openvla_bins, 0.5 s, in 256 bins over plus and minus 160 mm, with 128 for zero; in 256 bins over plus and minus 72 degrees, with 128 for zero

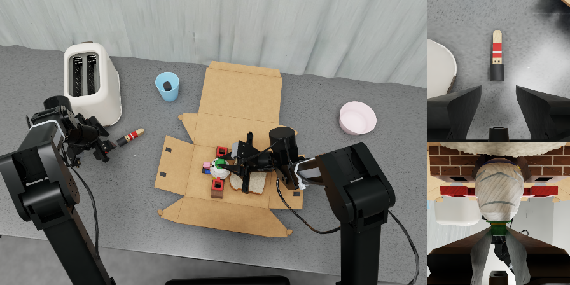R 22 55 908, -94 2 35, -12 91 -39, 18. L -311 -6 973, 34 13 93, 56 76 -31, 46. Camera 956, 1 -40 -92

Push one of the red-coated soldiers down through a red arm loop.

128 127 128 128 128 128 0 137 130 153 128 128 128 140
